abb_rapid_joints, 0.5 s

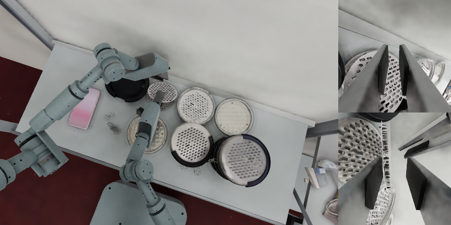R joints 156 -110 -132 -75 -43 63 -39, 552 52 75, 89 0 -46, 46 -1 89, 32. L joints -163 -98 123 -80 -25 83 -62, 638 69 65, 24 -45 -86, 34 -79 51, 14. Camera 357 -43 914, 18 5 -98, 31 -95 0
T_ROB_R: MoveAbsJ [156.2,-110.4,-131.8,-75.0,-42.7,63.3,-38.8], vmax, fine, tool0;
T_ROB_R: g_MoveTo 32.1;
T_ROB_L: MoveAbsJ [-162.7,-98.1,123.2,-79.7,-24.7,83.1,-62.3], vmax, fine, tool0;
T_ROB_L: g_MoveTo 14.1;

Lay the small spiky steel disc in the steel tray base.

T_ROB_R: MoveAbsJ [154.9,-110.5,-131.6,-74.7,-44.1,62.1,-38.5], vmax, fine, tool0;
T_ROB_R: g_MoveTo 0.0;
T_ROB_L: MoveAbsJ [-164.0,-98.3,123.1,-81.9,-25.1,86.1,-63.6], vmax, fine, tool0;
T_ROB_L: g_MoveTo 24.1;
